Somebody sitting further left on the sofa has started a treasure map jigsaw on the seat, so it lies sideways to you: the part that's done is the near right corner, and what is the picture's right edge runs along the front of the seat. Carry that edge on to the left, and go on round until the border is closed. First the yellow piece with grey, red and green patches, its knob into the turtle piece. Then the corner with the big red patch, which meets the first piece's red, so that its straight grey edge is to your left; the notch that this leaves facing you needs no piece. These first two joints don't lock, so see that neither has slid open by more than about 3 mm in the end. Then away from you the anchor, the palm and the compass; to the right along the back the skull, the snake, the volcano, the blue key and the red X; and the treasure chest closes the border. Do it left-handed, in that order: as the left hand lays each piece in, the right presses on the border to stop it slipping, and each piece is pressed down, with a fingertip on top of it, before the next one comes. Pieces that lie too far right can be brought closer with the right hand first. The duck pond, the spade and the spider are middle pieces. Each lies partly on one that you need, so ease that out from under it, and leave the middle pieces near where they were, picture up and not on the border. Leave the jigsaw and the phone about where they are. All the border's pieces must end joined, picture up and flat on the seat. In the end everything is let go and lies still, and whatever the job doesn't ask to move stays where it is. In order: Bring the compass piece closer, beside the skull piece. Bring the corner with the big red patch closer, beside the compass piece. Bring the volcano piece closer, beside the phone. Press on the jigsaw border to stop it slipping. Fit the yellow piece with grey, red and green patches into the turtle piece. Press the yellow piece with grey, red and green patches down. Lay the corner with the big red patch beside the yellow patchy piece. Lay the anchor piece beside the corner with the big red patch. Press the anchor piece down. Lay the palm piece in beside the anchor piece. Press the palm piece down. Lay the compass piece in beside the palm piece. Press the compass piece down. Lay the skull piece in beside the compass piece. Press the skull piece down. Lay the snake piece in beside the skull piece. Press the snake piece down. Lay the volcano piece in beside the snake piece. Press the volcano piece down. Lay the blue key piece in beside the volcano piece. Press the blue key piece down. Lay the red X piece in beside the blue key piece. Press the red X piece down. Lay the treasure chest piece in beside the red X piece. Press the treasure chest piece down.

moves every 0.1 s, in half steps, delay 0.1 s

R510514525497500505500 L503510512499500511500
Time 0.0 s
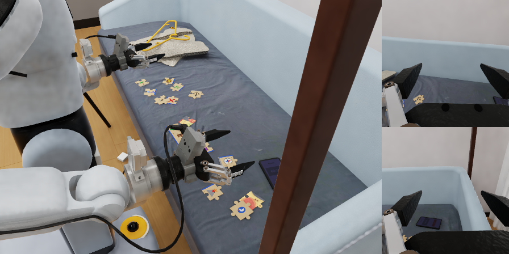C540 R526614376591501542542504409098e379586310 L471616494586496551551496414098e325587436

R519526552494500513500 L507520526496500522500
R525524568496500513500e554536484 L508516535497500525500e487496572
R517506544499500506500e555518460 L506502521500500513500e488496574
R513510551497496507500 L509504513500504513500
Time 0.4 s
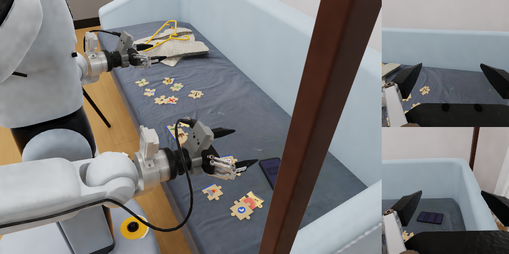C540 R530619384591510541540504409098e384591311 L471620499585510552552501415098e324586442

R518524560494498513500 L510520520497504521500
R523522571494498513500e561544507 L510514534498502523500
R514510545497498507500e554524486 L507504521498502513500
R513514546496496509500 L506502519498502513500e503502535
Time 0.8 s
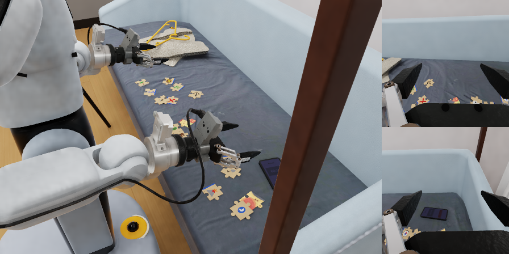C540 R533624394589519540541503409098e394597310 L473624503584523550550506414098e324587450

R516528554493498514500 L505518527497502521500e508506544
R522526569493500514500 L509512536499504524500
R514512545497500507500e552528507 L507502521500502513500
R514514545498500508500e558526504 L507502521498502513500
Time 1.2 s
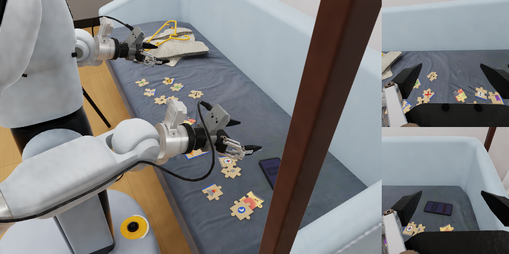C540 R536629403587529540541502409098e402604314 L474628508580536548547511413098e325588457

R516530554491498514500 L506518525497504521500
R519532571489496517500 L509512536498504523500
R513512546496498509500 L507504521498502513500
R514514545495500511500e559522520 L507502521498504513500
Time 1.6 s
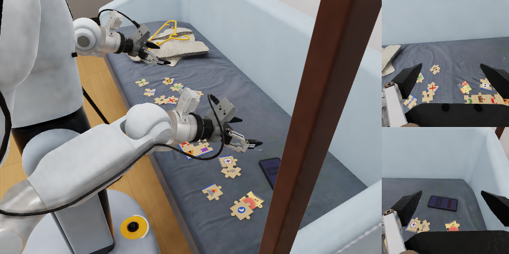C540 R539635413583540538542501409098e413610319 L474632512575548545544515411098e329590464

R512532553489500517500e575526530 L504518524497506521500
R517528570488496516500 L508514537498506523500e530500581
R515532570487496518500 L508520539497506525500e533484607
R512534571485496522500e601518549 L507518541498508528500
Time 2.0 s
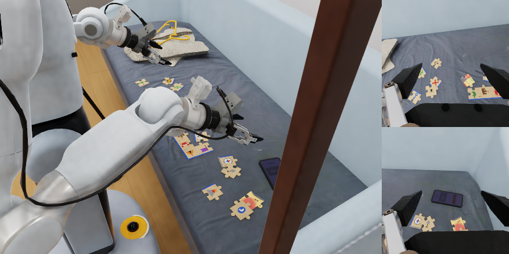C540 R541642422578553535542498409098e425614326 L475636517569561540538517409098e334590476

R511526559489496519500e636502508 L507518532498508523500
R515520556483492516500 L505520540499510529500e553392670
R512532557477492520500 L502532541494512535500e575370670
R518512540482492509500e642464509 L501512543502510523500
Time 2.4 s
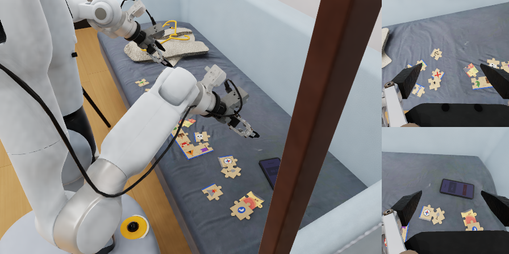C540 R540651434565569530544498410098e450614331 L475642522557575532530517406098e342576505

R517508535484490510500e623458517 L501514545500508522500
R504524538479490521500 L497534534490510531500e582390591
R507520541474488521500 L499528562494512535500e604368593
R507514537475486519500e635416548 L496526567493514537500e614366576
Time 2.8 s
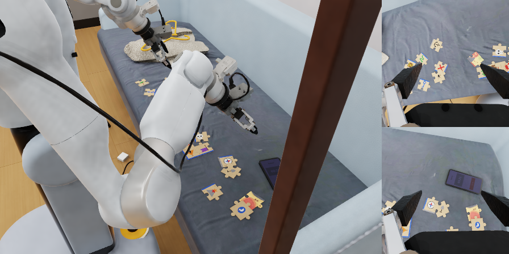C540 R539656442552582524550493414098e476605337 L476647527545586524519517403098e357557524

R502508528477482520500e629402541 L492532567489516541500e634358563
R507504517476482517500 L486536580486516547500e661342554
R504498506476482517500 L478538600485518553500e698316541
R496498505478480518500e600364546 L471536624485520559500e721316525
